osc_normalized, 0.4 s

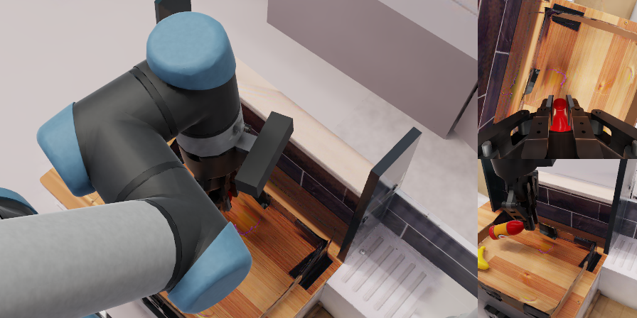R 280 64 86, 4 -10 -99, -95 -30 -1, 15. Camera 35 -192 852, 34 32 -89, 69 -72 0

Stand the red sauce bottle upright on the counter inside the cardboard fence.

[-0.031, 0.053, 0.105, -0.443, -0.155, -0.002, 0.99]
